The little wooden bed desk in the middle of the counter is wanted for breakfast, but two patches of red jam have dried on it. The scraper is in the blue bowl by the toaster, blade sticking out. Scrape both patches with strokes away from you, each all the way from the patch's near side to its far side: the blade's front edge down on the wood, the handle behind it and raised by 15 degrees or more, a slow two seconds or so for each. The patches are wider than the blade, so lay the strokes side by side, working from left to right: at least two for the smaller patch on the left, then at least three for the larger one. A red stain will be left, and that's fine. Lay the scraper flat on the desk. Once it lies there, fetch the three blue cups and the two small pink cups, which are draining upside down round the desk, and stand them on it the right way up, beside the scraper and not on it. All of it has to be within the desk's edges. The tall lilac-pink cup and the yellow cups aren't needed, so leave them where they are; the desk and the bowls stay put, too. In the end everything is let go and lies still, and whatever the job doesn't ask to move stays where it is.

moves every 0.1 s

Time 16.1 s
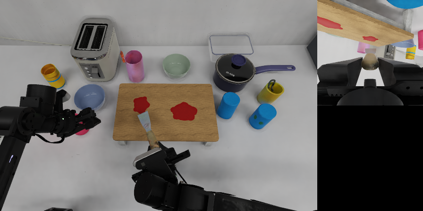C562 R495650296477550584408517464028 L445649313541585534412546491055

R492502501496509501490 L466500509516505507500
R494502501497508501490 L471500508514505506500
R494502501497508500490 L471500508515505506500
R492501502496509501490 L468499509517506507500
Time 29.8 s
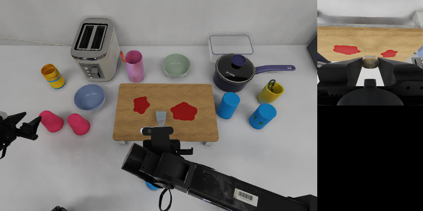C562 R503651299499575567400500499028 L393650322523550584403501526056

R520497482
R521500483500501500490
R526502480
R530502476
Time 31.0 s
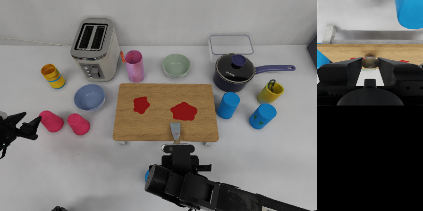C562 R514659291500575567400500500028 L393650322523550584403501526056

R500501512
R500501511
R500500511
R500500512
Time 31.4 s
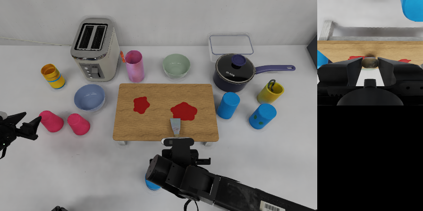C562 R515659295500574567400500500028 L393650322523550584403501526056

R500500512
R500500512
R499500512
R499500512
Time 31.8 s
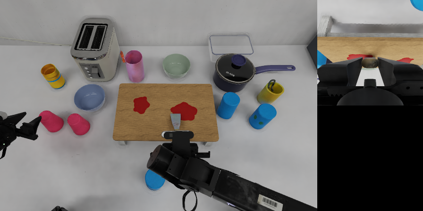C562 R515660300500575567400500500028 L393650322523550584403501526056

R499500512
R499499512
R499499512
R499499512
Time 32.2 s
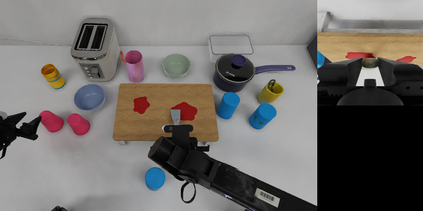C562 R515660305500575566400500500028 L393650322523550584403501526056

R499499512
R499499512
R499500513
R499499513
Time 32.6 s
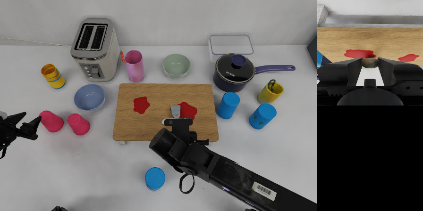C562 R515660310500575566400500500028 L393650322523550584403501526056

R499499512
R498499512
R498499512
R498499513
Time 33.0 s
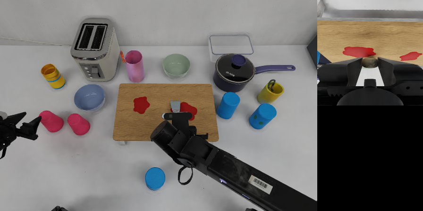C562 R515660314500575566400500500028 L393650322523550584403501526056

R499487510
R499474507
R500478503
R501493500
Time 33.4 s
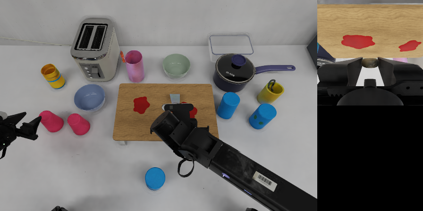C562 R515653317499574567400499500028 L393650322523550584403501526056

R502502499
hold
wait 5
R501498485499500500490
R503497470498500501490
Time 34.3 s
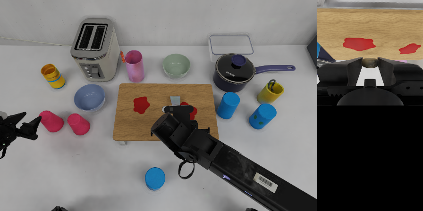C562 R515654314499576565400499499028 L393650322523550584403501526056

R504497464497500500490
R509498465497502500490
R513499465498502499490
R514498465
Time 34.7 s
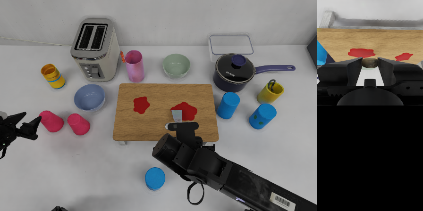C562 R517653300498578562400499498028 L393650322523550584403501526056

R516498467499502499490
R519498467499503499490
R519498472499503499490
R512507483
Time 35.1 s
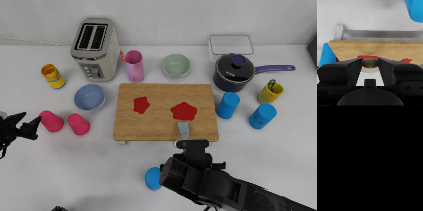C562 R522653288498579561400499499028 L393650322523550584403501526056

R506515493
R503517499
R501514503
R501507508
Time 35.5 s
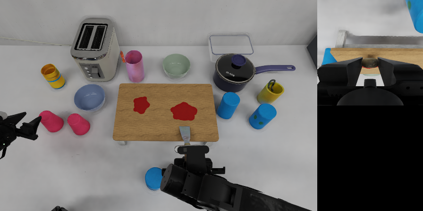C562 R523659287499579561400499500028 L393650322523550584403501526056

R501503511
R501501512
R500501512
R500501512
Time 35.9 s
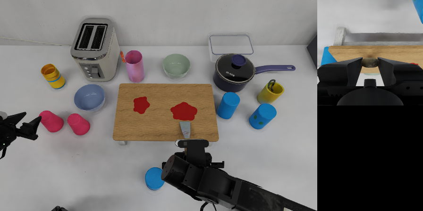C562 R523659292500579562400499501028 L393650322523550584403501526056

R500500512
R500500512
R500500512
R499501512
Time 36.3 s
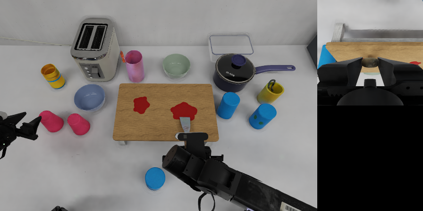C562 R524659296500579561400499501028 L393650322523550584403501526056

R499500512
R499500512
R500500512
R499500512
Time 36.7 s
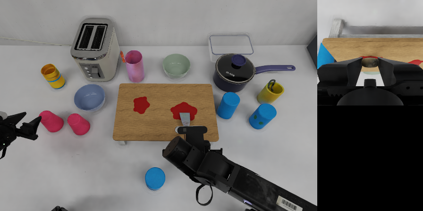C562 R524660301500579561400499501028 L393650322523550584403501526056

R499500512
R499500512
R499500512
R499501512
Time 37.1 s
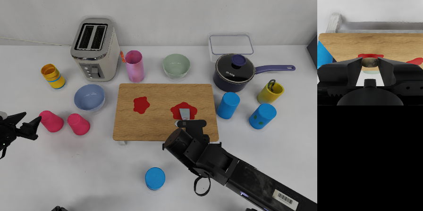C562 R524660306500579561400499501028 L393650322523550584403501526056

R499501513
R499500513
R499500512
R499500512
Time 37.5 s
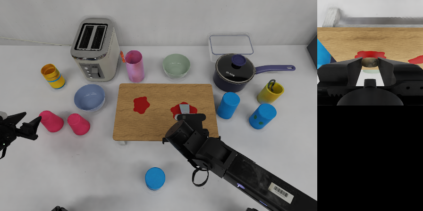C562 R524660311500579561400499501028 L393650322523550584403501526056

R499500513
R499500513
R499500512
R498488510
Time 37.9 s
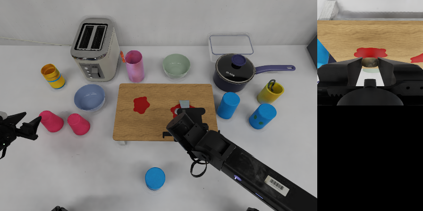C562 R524660315500579561400499501028 L393650322523550584403501526056

R498475507
R500480503
R502495500
R502503498
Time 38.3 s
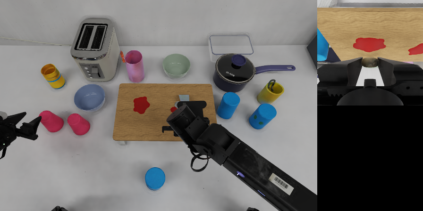C562 R523653317499579562400499500028 L393650322523550584403501526056

hold
hold
hold
R502500485
R503498470498500500490
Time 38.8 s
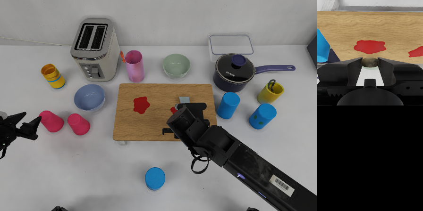C562 R524654313499580560400499499028 L393650322523550584403501526056

R505496465498500500490
R509496466498501500490
R512498464
R513498465498502500490
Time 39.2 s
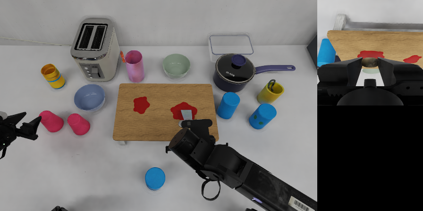C562 R525653301498581558400499498028 L393650322523550584403501526056

R516498466
R519498467499502499490
R518498471
R511507484
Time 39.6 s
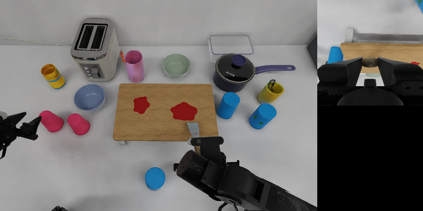C562 R531653288498583556400499498028 L393650322523550584403501526056

R506515493
R502517500
R500513503
R500506508
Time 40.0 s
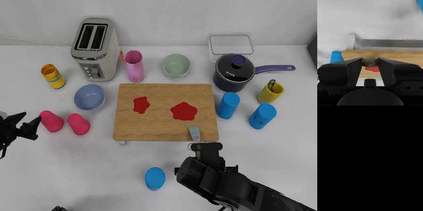C562 R532659287499583556400500499028 L393650322523550584403501526056

R501502510
R501501512
R500501512
R499500512
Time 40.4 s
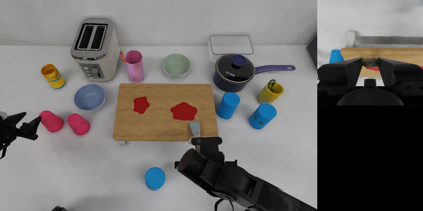C562 R532659291500582557400499500028 L393650322523550584403501526056

R499500512
R499500512
R499500512
R499499512
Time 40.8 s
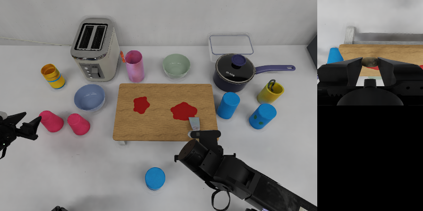C562 R532660296500583556400500500028 L393650322523550584403501526056

R499499512
R499499512
R499499513
R499499513
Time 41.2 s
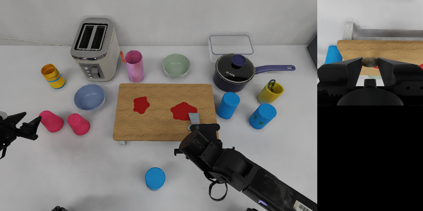C562 R532660300500583556400500500028 L393650322523550584403501526056

R499499513
R499499512
R499499512
R499499513
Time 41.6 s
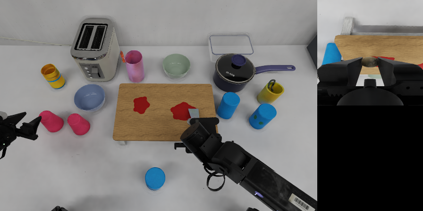C562 R533660305500583556400500500028 L393650322523550584403501526056

R499499513
R498499513
R498499513
R498499513
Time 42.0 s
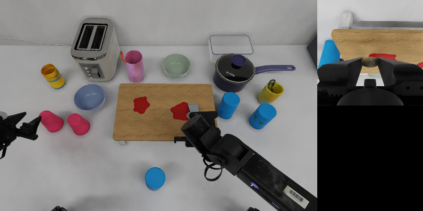C562 R533660310500583556400500500028 L393650322523550584403501526056

R499499513
R499499513
R499499513
R498486510
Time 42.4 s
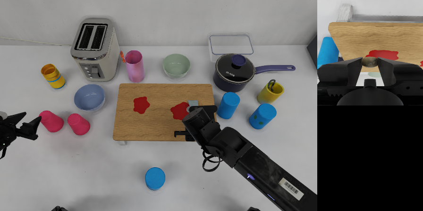C562 R533660315500583556400500500028 L393650322523550584403501526056

R498474508
R499479504
R501494499
R501502498
